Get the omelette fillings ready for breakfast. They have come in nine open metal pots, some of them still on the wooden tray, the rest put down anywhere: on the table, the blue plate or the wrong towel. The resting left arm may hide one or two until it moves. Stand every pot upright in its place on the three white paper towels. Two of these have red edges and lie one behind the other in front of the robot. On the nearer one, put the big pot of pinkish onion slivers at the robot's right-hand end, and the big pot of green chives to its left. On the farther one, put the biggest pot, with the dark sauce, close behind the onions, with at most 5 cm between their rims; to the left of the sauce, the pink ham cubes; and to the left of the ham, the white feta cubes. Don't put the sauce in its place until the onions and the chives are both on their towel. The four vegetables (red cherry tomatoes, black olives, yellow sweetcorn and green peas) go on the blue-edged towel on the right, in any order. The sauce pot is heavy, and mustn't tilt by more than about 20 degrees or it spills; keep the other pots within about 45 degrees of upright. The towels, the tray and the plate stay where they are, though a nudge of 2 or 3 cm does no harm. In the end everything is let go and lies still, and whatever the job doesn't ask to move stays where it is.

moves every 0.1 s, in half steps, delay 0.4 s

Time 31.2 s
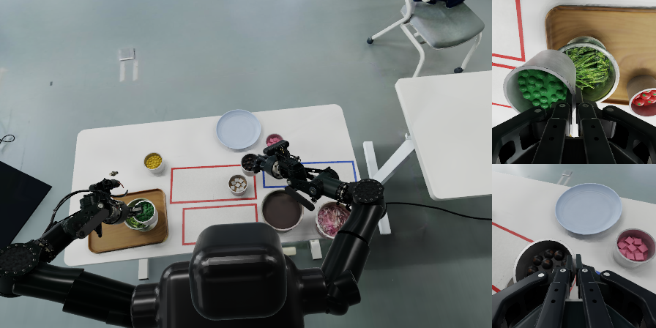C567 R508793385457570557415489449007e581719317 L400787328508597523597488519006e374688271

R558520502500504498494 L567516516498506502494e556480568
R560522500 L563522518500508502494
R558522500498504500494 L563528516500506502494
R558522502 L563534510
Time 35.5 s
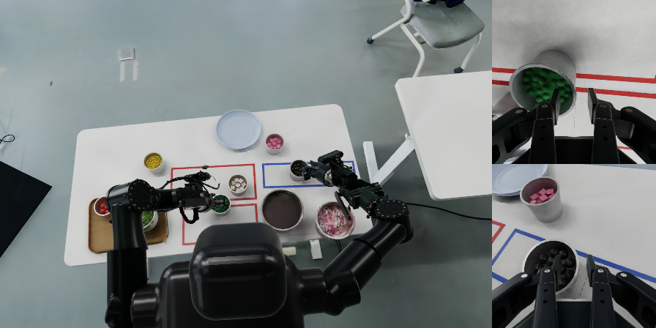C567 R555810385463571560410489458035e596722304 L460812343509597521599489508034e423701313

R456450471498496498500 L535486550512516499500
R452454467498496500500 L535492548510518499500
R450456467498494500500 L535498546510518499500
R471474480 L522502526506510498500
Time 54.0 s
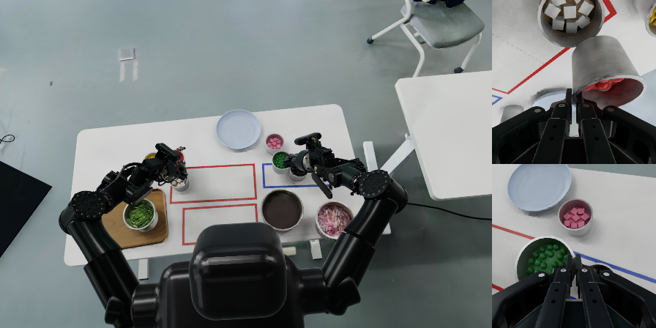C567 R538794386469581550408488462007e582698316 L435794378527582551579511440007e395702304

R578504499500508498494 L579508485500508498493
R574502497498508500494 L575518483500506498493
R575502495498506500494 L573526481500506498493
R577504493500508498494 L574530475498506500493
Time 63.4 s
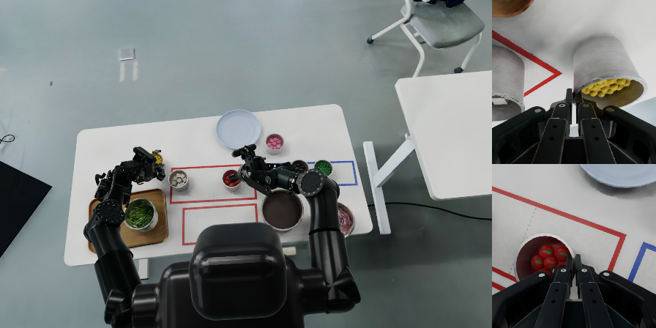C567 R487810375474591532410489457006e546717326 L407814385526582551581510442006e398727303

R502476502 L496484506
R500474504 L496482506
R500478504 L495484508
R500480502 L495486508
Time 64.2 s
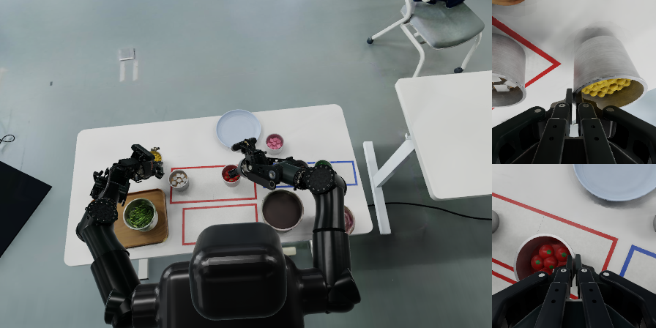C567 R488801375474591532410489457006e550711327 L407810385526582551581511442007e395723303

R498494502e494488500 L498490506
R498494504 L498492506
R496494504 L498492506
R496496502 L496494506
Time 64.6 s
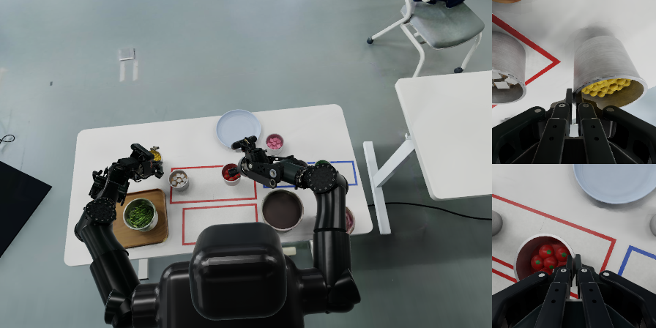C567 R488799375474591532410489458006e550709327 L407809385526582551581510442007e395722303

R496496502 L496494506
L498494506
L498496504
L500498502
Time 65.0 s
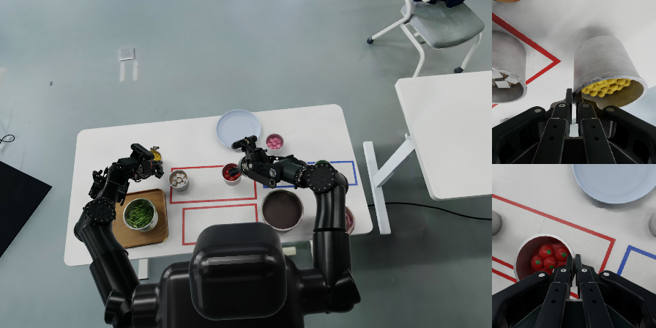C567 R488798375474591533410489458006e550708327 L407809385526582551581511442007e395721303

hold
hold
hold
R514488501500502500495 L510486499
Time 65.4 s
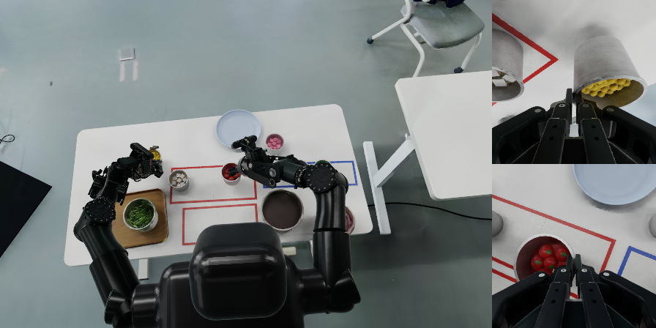C567 R488798375474591533410489458006e550708327 L407808386525582552581511443007e394721303

R530476502500506500495 L518474495
R556480508500510500495 L527460492
R572490509500512500495 L531452490500502500494
R582498507500514498495 L535450490
R582500507500514498495e545476489 L537450490
R580502507500514498495e543476487 L545464485500504500494
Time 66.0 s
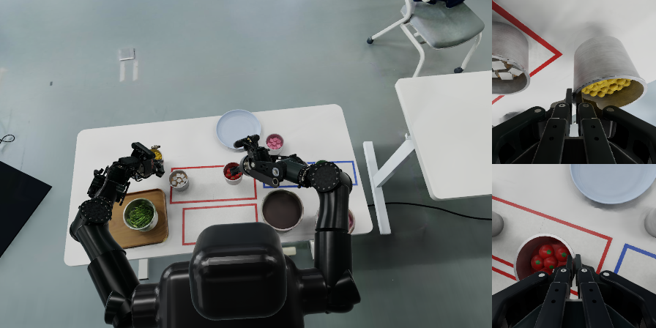C567 R492795375474591533409488460006e554705326 L410804384525582552581511443007e392716302

R580498507500512498495 L553476483
R578498505500512500495 L557490482500504500494
R580500505500514500495 L559496480500506498494
R580502505500514500495 L559500480
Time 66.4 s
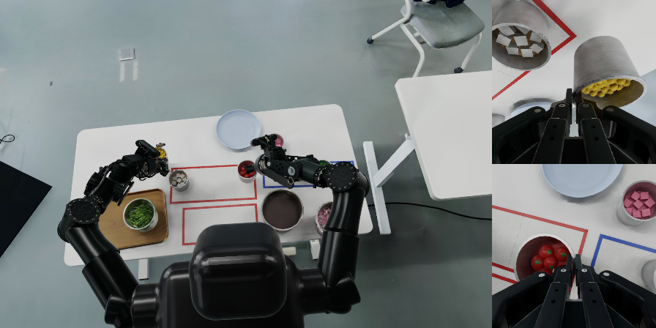C567 R507795376478591535406489469006e564702324 L418795382526582552580511441007e390709301

R582502505500514498495 L561500480500504500494
R582502503500514498495 L564500478500506500494
R580502503500512500495 L564500478498506500494
R580504503500512500495 L564500478
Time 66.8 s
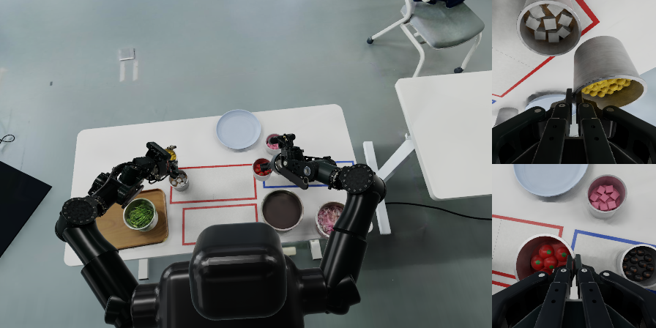C567 R522794377480591537403488477006e573700321 L429794378528581551579511440007e390706301

R582504501500514500495 L566500478500506500494
R580504501498514500495 L564502476500508500494
R580502501498514498495 L562502478500506500494
R580502503500514498495 L564500478
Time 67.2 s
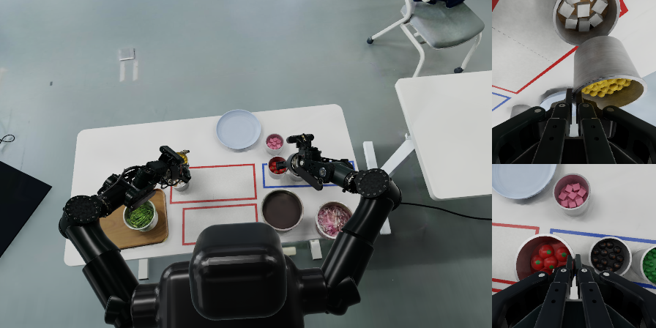C567 R537794378483590539402488485006e581699317 L440794375528582551578511438007e392706302

R580502501500514498495 L566500478500506500494
R582504499498514498495 L566500478500508500494
R580504501498514500495 L564500478498506500494
R582504501500514500495 L564502476498506500494
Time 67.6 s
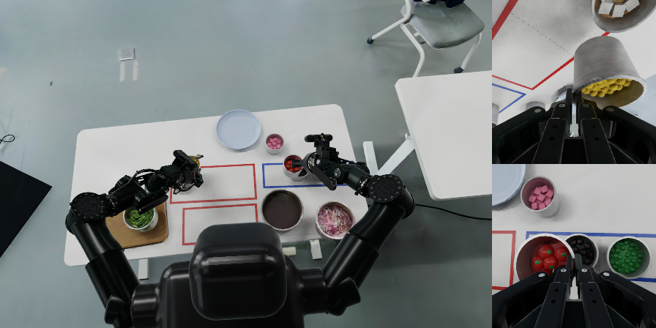C567 R550794379487591540401488493006e586699313 L450794371529581550576511437007e396707305

R582502501500514498495 L566502476500506500494
R582504499498514498495 L566502476500506500494
R580502499498512500495 L566500476500506500494
R582504499498514498495 L564500476500506500494
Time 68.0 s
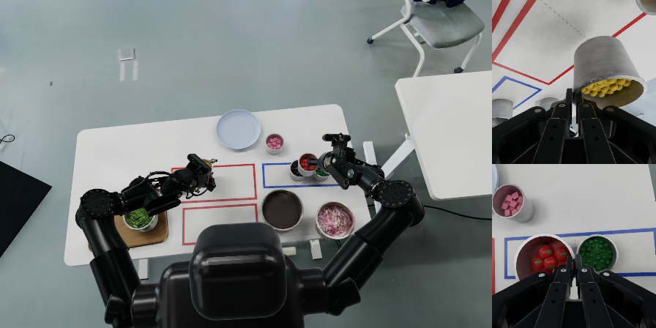C567 R564794380490591541401488502006e591699309 L462794367531582549575511434007e401708308

R582504499500514498495 L566500476500506500494
R578504499500514500495 L564506478500506500494
R582504497498514498495 L562512478500506500494
R578514499498512498495 L541534483
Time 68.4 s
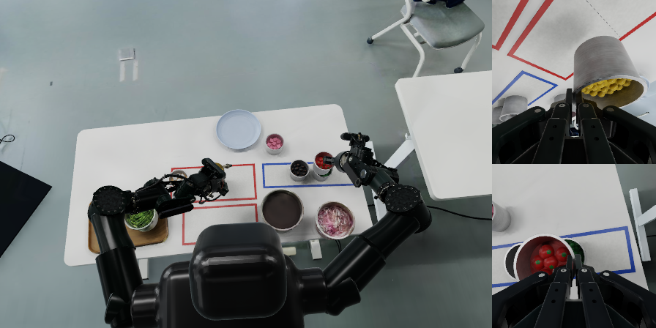C567 R579794381494591542401488511006e595699305 L474794363532582548573511433007e407710310

R570526499498512498495 L525554488
R550552495498508498495 L509564491
R526564494 L507560490
R513550491496502500495 L503542492
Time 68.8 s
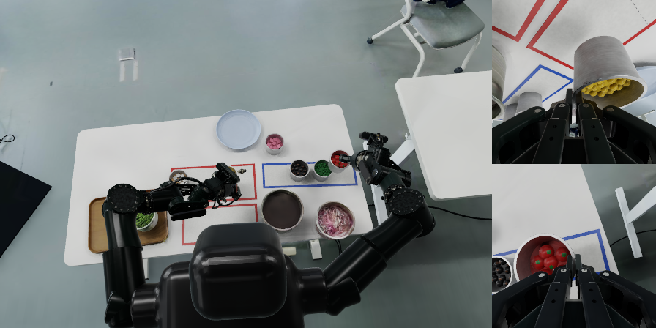C567 R594794382498590543403488519006e596701304 L485795360533581548571512431007e415712313

R511540493 L502530494
R506538496 L504526496
R504538494 L502526494
R504530496 L505520492
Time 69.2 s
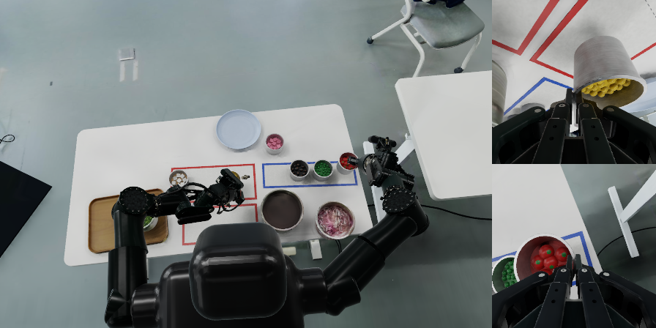C567 R603804382500591542404489524006e595708306 L487807359533582547571512430007e419719313

R504524498 L502516494
R502520496 L504514494
R502518496 L502514496
R502516496 L504514496
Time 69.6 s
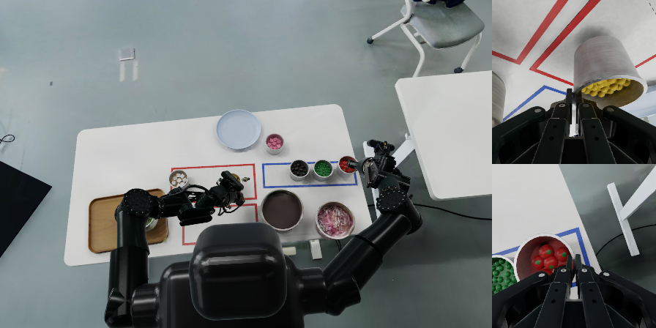C567 R604809382500591542404489524006e594712307 L487810359533581547571512430007e420722312

R502518498 L502514496e496520496
R502518498 L502516494e496522494
R502512498 L500514494
R502506496500502500531 L500508496498502500530
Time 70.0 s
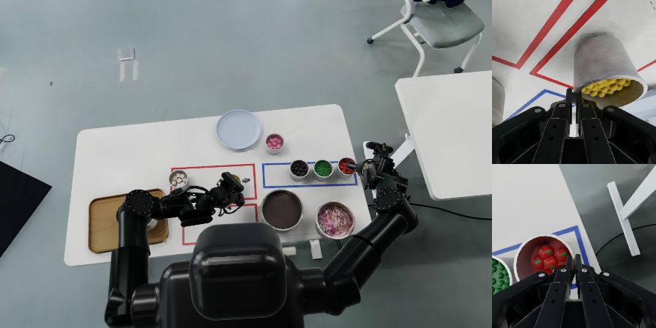C567 R604813381500591542404489525006e593715308 L487813359533581547571512430006e420724312

R502502498500502500531 L504502494500502500530
R504504494498500498523 L502502494500500500523
R504504494498500498505 L502504494498500500506
R504504494 L500504494
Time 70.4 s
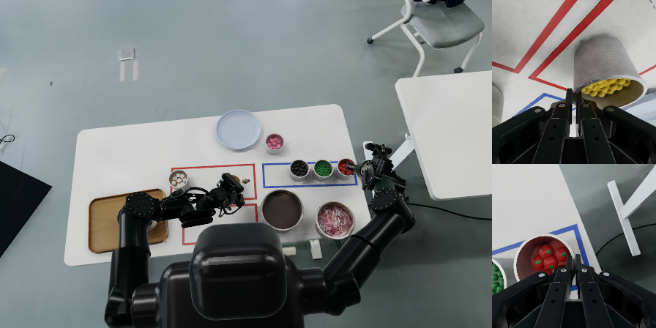C567 R604815382500591542404488525010e592717309 L487814359534581547571511430009e420726311

R502502496 L500504496
R502502496 L502502496
hold
hold
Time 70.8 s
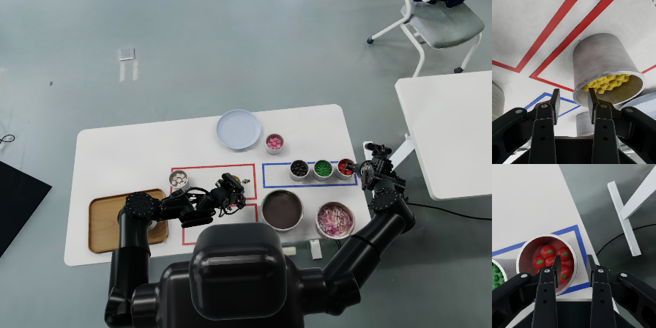C567 R604815382500591542404489525036e592717309 L487814359534581547571511430035e420726311

hold
hold
L500482498
L502462496
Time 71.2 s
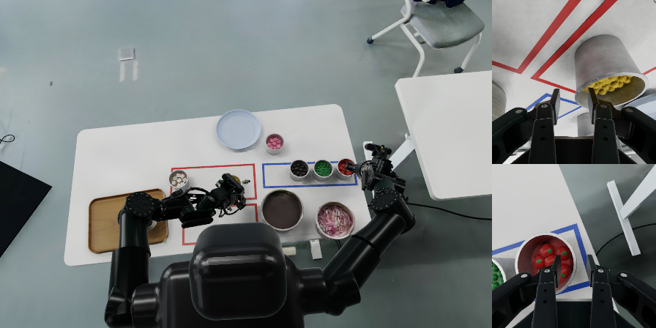C567 R604815381500591542404489525036e592717309 L487814359534582547571511430035e419726312

L486446499500498500500
L470442498498496500500
L446456496496490500511
L434470496496488498511
L426478493494488500507
L426478495492486499500
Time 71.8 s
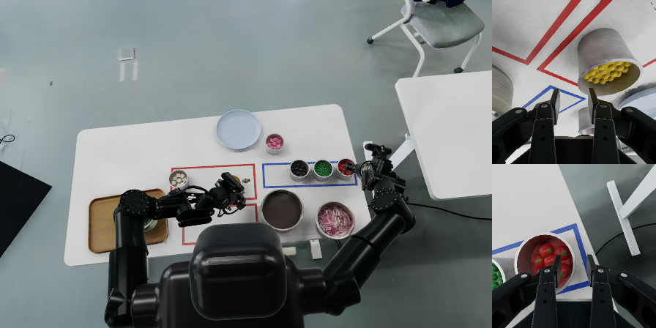C567 R604815381501591542404489525036e592717309 L486806356534583545571509430035e415721312

L428478495492486497500
L426478493494488498500
L426480491494488500500e453458477
L426482491492486499500e458458475
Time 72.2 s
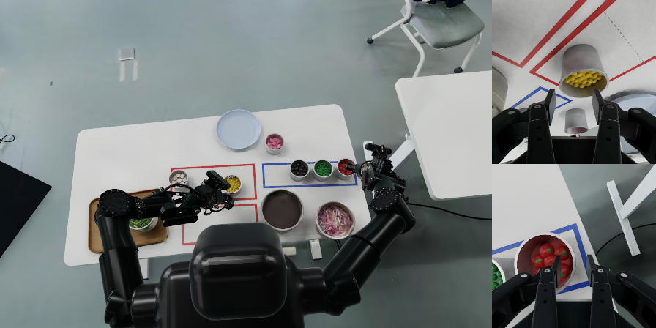C567 R604815381501591542404489525036e592717309 L473802353531585543577505436045e405715309

R502486500 L428480495494486500500
R504472500 L424482493494486500500
R504456498 L425486489492488497500
R503450492500498502500 L426486491492488497500
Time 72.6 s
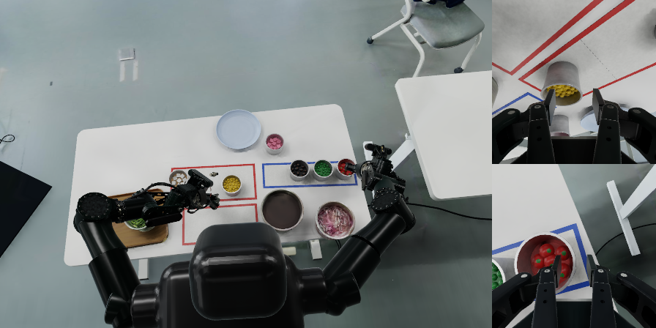C567 R604815381501591542404489525036e593716309 L461799351529587541581500442045e396710305

R497452478498492502500 L424488491492486499500
R494458466496488502500 L425490489492486499500
R489466457496486504510 L425492489492486499500
R489470457496486506510 L424492491494486500500
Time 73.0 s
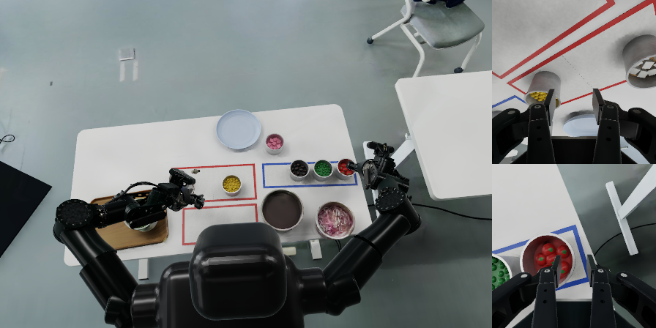C567 R605810380500591541404489525036e595712307 L447796348527589537586496449045e387705298

R489476453496486506507 L424494491494486500500
R489476453496486504500 L425496489492486499500
R487478451494484504500 L425496489492486497500
R485478451494484504500 L424498491494486498500
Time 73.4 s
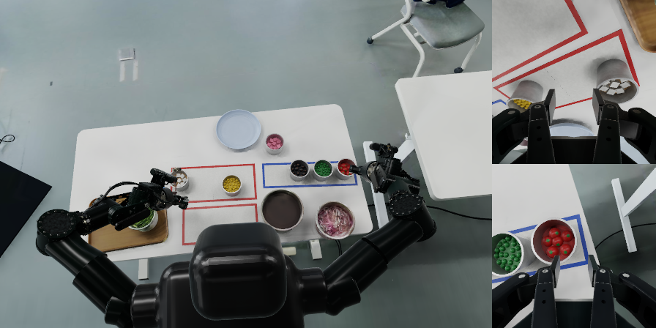C567 R603803373496592538402489516042e599704301 L433795345524591534590492457045e380702291

R485482449496484504500 L423502489492486499500
R485486449496484506500 L425504485490486499500
R487490449494484506500 L425504487492486499500
R487492449494484504500 L425506487492486499500
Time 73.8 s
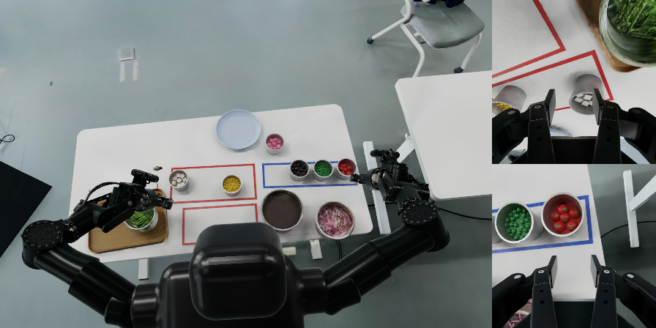C567 R601799362490594533401487505046e603699294 L419794342523592530593489465045e376700283

R485494449494484504500 L425508485492486499500
R483496449494484506500 L427508485492486499500
R485500453494486506500 L431508485492486499500
R489500459496488504500 L441508488494488500500
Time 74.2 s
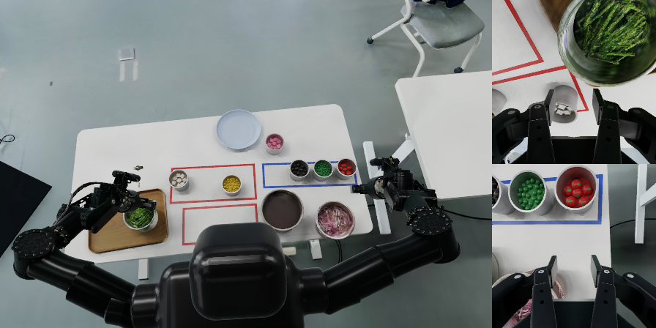C567 R598797351484595527401485493046e606696288 L405795340521594526596486474045e373699278

R492500467496490502500 L453508491494490500500
R495500484 L472504494496494500500
R493500486498496502500 L478502495
R493500484498494502500 L478504495498496500500
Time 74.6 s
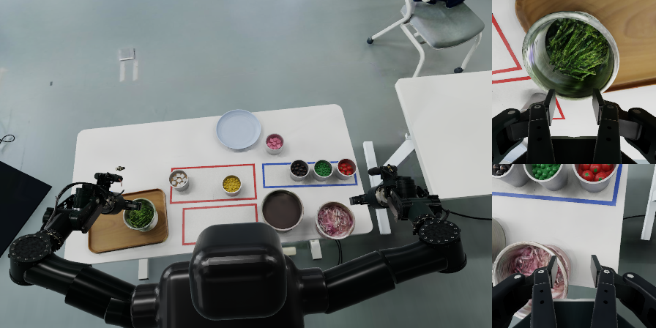C567 R595797341479596520403482482046e608695283 L391797337520595523597484483045e372700275

R495500484 L474504494496494500500
R495500488500496502500 L480502495
R495500490 L482504497
R495500490498496502500 L484504495498496500500e505492508
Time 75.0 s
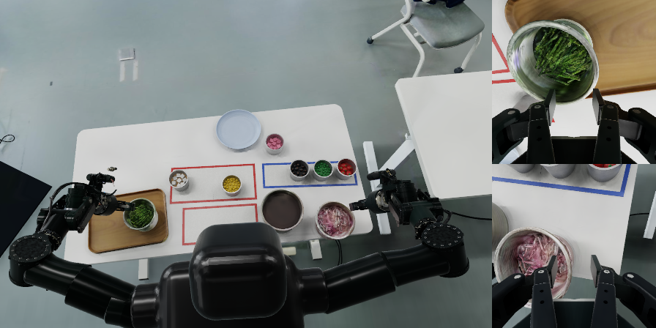C567 R594797337477596517404481478046e608694281 L386798336519596521598483487045e371700275

R497500490 L484504495e505490508
R497500490498498502500 L486496505
R498500494 L492496505
L496498502
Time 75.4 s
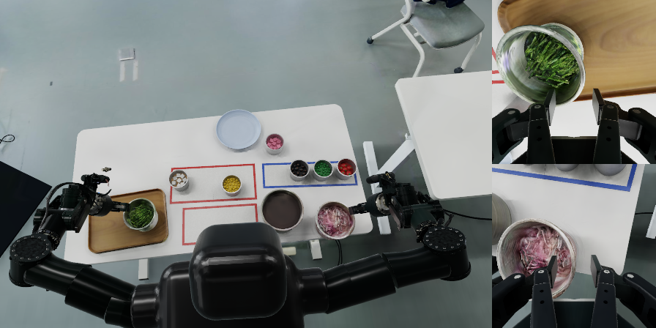C567 R593798334476596516405480476046e609694279 L382799334519596520598482490045e371700275

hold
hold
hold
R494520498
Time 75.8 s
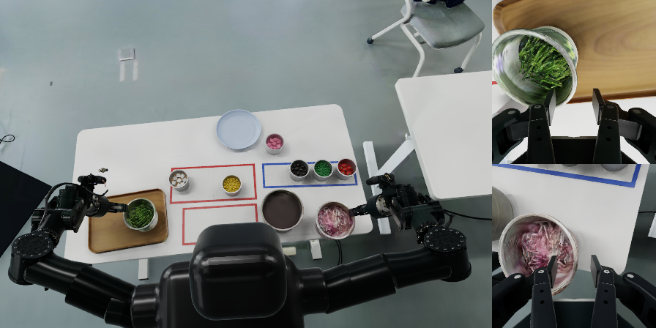C567 R593798332475596515406479474046e609694279 L379799334519596519598482491045e372699276

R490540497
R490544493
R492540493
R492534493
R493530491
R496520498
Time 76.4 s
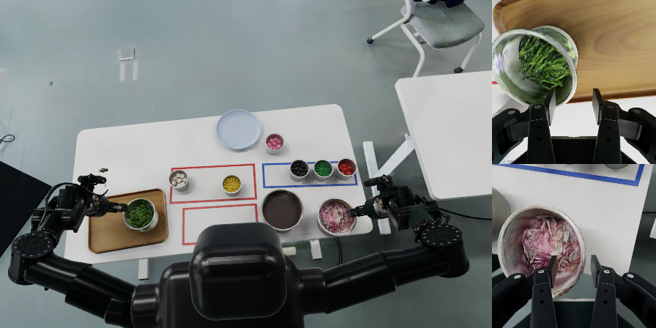C567 R592802333475595516406479475046e608695281 L379799334519596520598482491045e372699276

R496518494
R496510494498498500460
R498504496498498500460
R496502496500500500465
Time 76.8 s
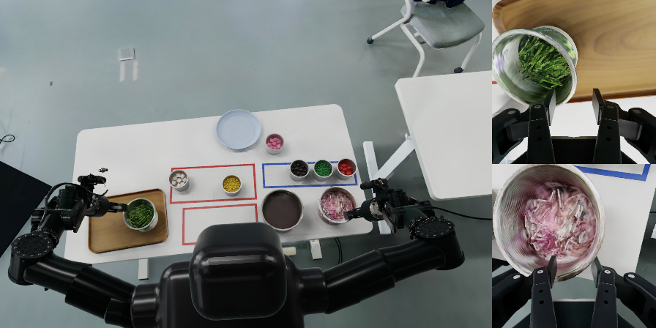C567 R591808332475596515406479474047e607698285 L379799334519596520598482491045e372699276

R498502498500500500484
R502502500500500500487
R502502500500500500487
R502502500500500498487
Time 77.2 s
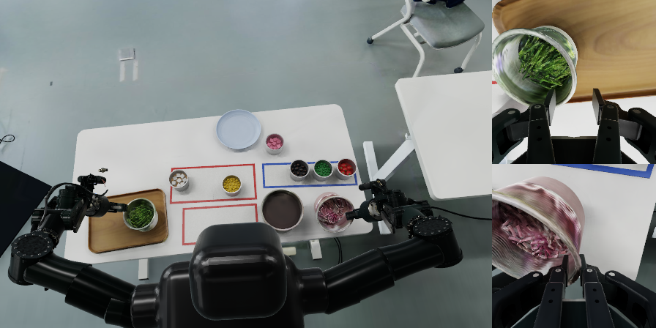C567 R590809332475596515406479474014e607698286 L379799334519596520598482491045e372699276

R502488500
R500476500
R500462504
R497454508
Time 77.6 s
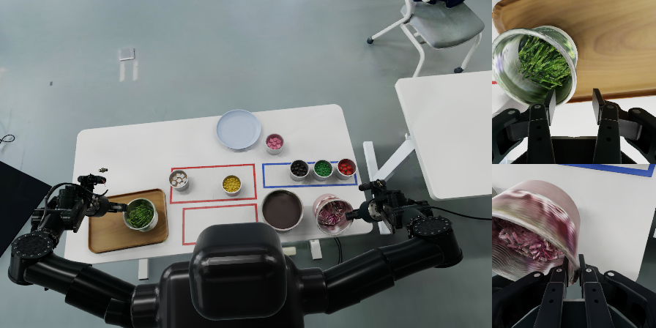C567 R590810332474596515406479474014e607698286 L379799334519596520598482491045e372699276

R497468508
R495486510
R496496506
R496496504
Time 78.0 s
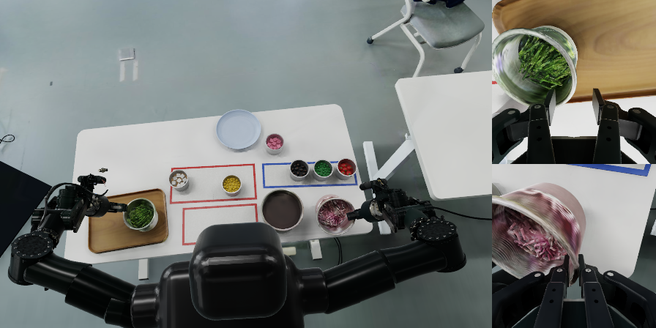C567 R591805331476596513406480474013e608696283 L379799334519596520598482491045e372699276

R496496504
R496496504
R498498504
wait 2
R496482494492514501490
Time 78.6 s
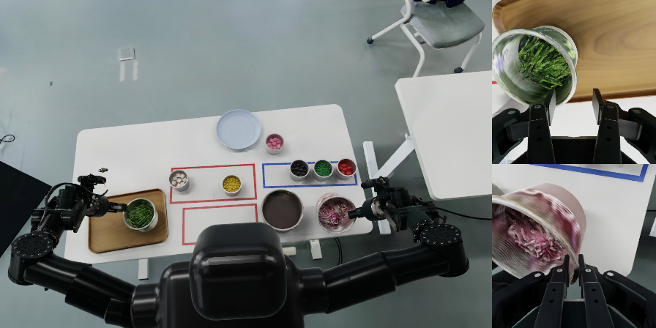C567 R591802331476596514406480474013e608695281 L379799334519596520598482491045e372699276

R495466486484528501490
R495458486484530501490
R495456486484530501490
R493456484482532503490
R491456485484530503490
R491456485484530505490
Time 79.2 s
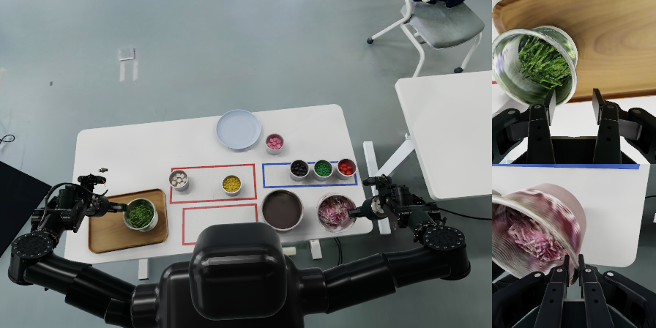C567 R590798329476597510403478488013e609694279 L379799334519596520598482491045e372699276

R489456483484532505490
R491458483484532505490
R487458485483530509490
R481456489485528509490
